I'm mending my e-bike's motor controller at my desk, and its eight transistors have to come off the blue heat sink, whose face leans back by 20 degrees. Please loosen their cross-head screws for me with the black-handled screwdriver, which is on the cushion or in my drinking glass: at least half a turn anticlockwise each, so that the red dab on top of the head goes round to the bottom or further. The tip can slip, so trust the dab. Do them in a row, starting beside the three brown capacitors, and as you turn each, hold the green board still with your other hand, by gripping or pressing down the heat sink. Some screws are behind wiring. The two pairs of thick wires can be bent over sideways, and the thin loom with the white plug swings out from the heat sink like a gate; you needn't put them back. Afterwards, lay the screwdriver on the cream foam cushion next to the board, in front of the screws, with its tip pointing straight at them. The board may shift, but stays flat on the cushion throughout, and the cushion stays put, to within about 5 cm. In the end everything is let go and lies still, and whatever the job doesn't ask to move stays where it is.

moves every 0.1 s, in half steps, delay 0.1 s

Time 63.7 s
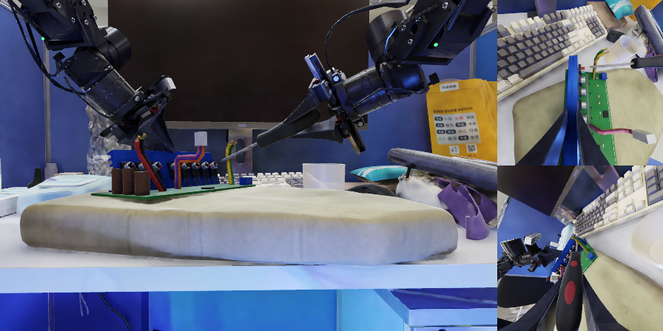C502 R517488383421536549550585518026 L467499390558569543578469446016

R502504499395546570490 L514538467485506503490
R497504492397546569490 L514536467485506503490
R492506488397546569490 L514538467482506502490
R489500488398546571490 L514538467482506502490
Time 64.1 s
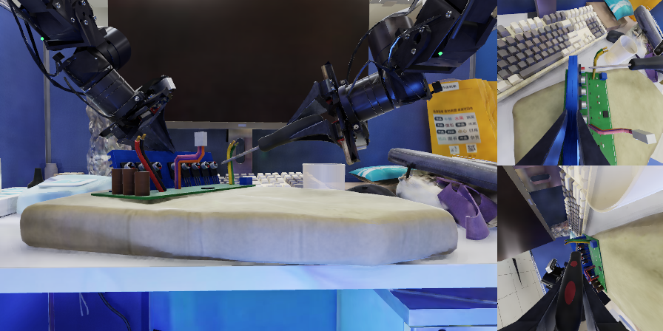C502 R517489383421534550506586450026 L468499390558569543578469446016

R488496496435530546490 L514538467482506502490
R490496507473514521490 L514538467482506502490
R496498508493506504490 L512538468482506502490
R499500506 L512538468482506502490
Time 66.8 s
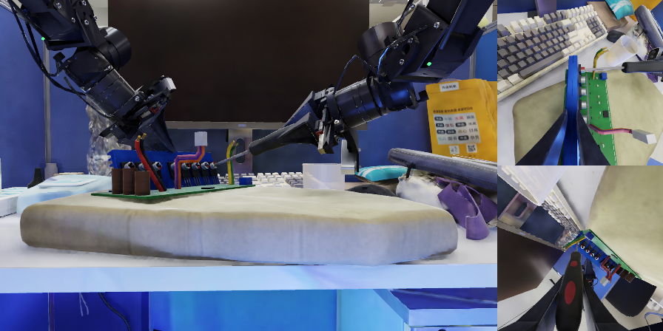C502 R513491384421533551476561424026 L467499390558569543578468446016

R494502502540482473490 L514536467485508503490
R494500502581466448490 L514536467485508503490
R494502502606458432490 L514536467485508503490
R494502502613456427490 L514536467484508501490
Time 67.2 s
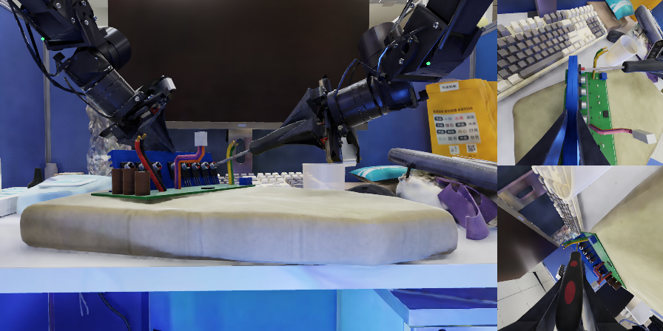C502 R513491384420533550505587450026 L467499390558569543578469446016

R494500502614454426490 L514536467484508501490
R494500502614454426490 L514536467485508503490
R493500500614454426490 L514536467485508503490
R493500500616454425490 L514536467485508503490
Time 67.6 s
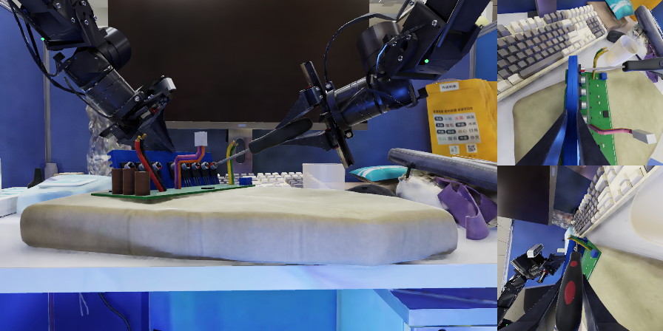C502 R513491384420534549545588512026 L467499390558569543578469446016

R493500500616456425490 L514536467484508501490
R493498500616456425490 L514536467484508501490
R491498501615456423490 L514536467485508503490
R491498501615456423490 L514536467484508501490
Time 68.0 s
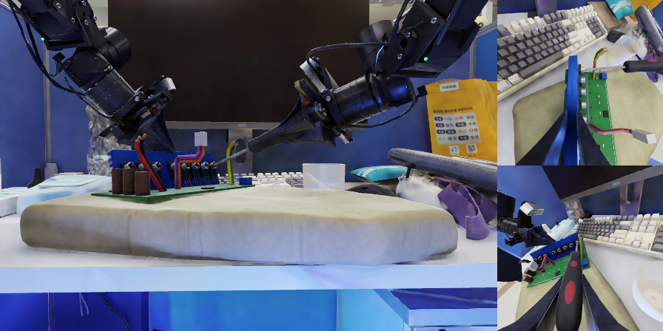C502 R513491384420535549560532574026 L467499390558569543578469446016

R492498498615454423490 L514536467484508501490
R492498498613454424490 L514536467485508503490
R492500498613454424490 L514536467485508503490
R492500498613454424490 L514536467484508501490
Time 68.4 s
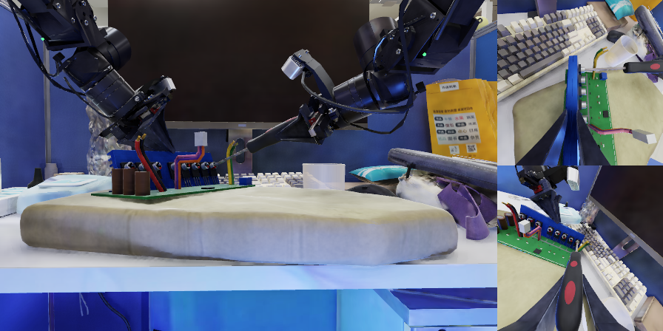C502 R513491384422537550531453583026 L467499390558569543578469446016

R492500498613454424490 L514536467484508501490
R492500498613452424490 L514536467484508501490
R492500498613452424490 L514536467483508504490
R492500498611452426490 L514536467485508503490
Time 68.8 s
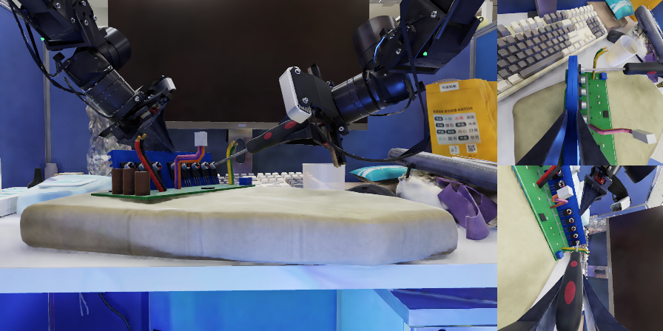C502 R513491384423537552478408533026 L467499390558569543578469446016

R495498496562474459490 L514536467484508501490
R498498494512496492490 L514536467485508503490
R512492485493506504490 L514536467485508503490
R526486478495504503490 L514536467484508501490
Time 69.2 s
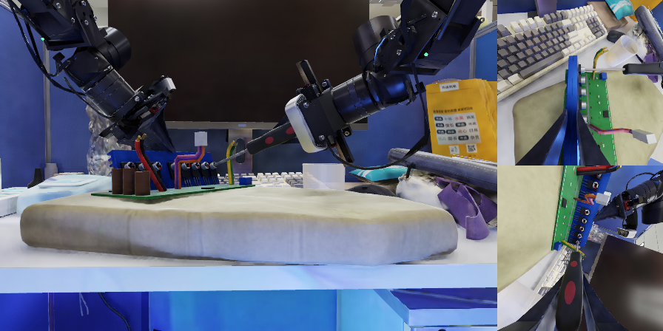C502 R513490383423537553456410498026 L467499390558569543578469446016

R541480468475510517490 L514538467482508502490
R552474463455518530490 L514536467482508502490
R562468452435526546490 L514536467484508501490
R570464443423530554490 L514538467485508503490
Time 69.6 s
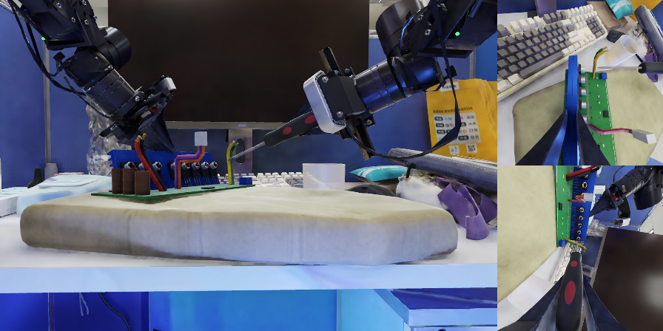C502 R521487378424537554467407518026 L467499390558570543578469446016

R563472439416532558490 L514536467485508503490
R550480435415532559490 L514536467484508501490
R513504429412534559490 L514538467484508501490
R483522427412534559490 L514538467484508501490
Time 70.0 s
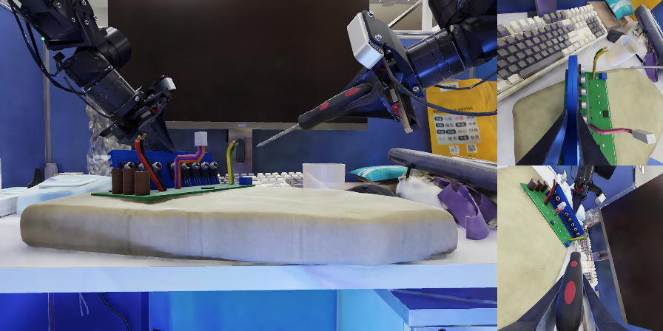C502 R533482368424537553507423564026 L467499390558570543578469446016

R457538428414536558490 L514536467484508501490
R450542432414538555490 L514536467484508501490
R452536443425536550490 L514536467484508501490
R459530453433532544490 L514536467484508501490
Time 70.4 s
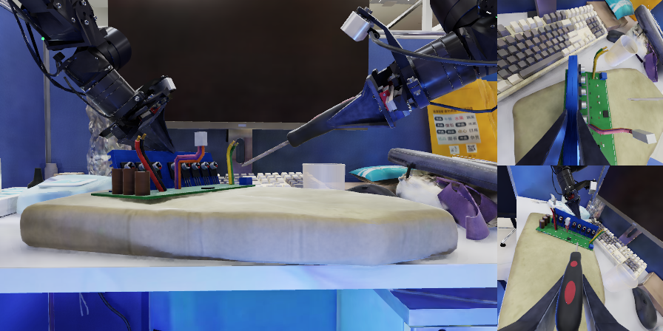C502 R526489354423540550543474587026 L467499390558569543578469446016

R478514474460520527490 L514536467484506501490
R493500493484510513490 L514536467484508501490
R500494500 L514536467484508501490
L514538467484508501490
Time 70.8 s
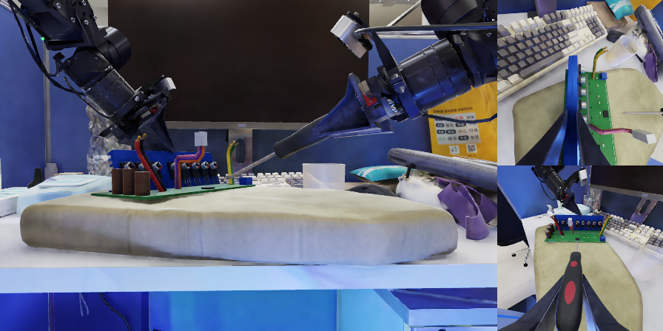C502 R522492350423540550555501584026 L467499390558569543578469446016

L514538467484506501490
L514536467484506501490
L514536467482506502490
L514538467482508502490
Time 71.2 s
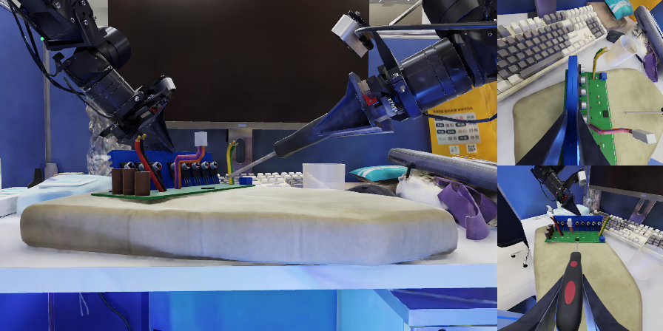C502 R522492350423540550555501583026 L467499390558569543578469446016

L514538467482506502490
L514538467482506502490
L514538467482506502490
R498510501500500500507 L506518484491504501507
R495520503 L500500500500500500500
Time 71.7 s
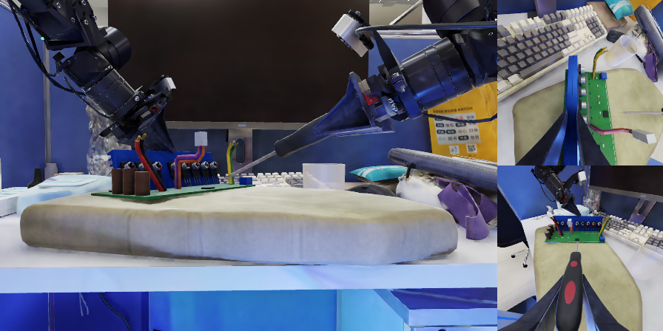C502 R522492349423539551555501583026 L467499390558569543578469446016

R497540502 L502502499500500500523
R498554501 L502506496498500501523
R504560499 L500502500500500500515
R509556499 L497496507
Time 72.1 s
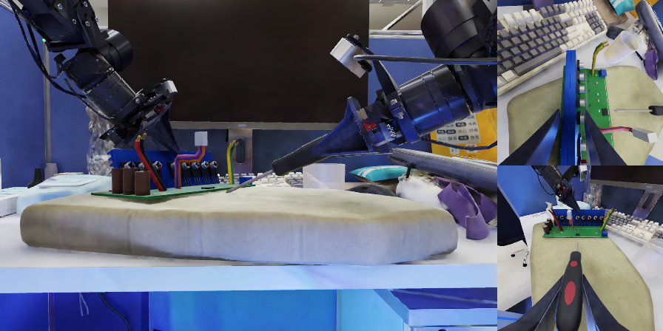C502 R521499349423540550555501584027 L468500388558571541578468446037

R509548496 L492482510
R509538496 L487468513
R506522498 L481438511
R503514498 L474416505
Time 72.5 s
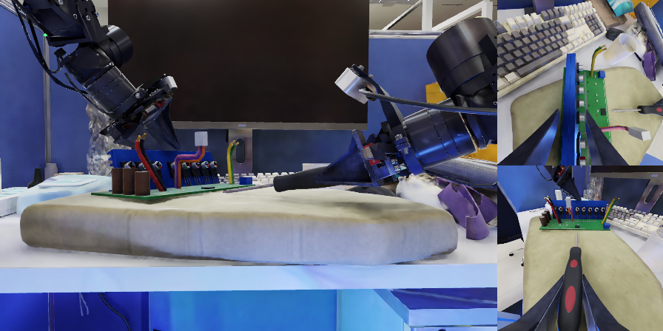C502 R522507349423539550555501584027 L468497389558571541578468446039

R503510498499500498522 L470406484
R504510499499500498522 L472400466
R503510498497500499513 L479418466
R501510497 L488440474
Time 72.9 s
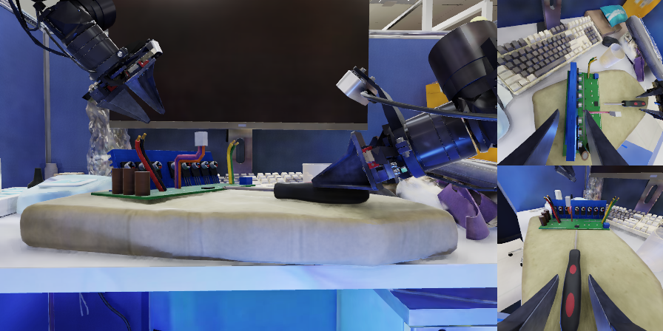C502 R522507349423538551555501584047 L462482386557571541578468447039

R506482494 L494470487
R510454493 L498484497
R530416480 L499486503
R547398466 L499484503
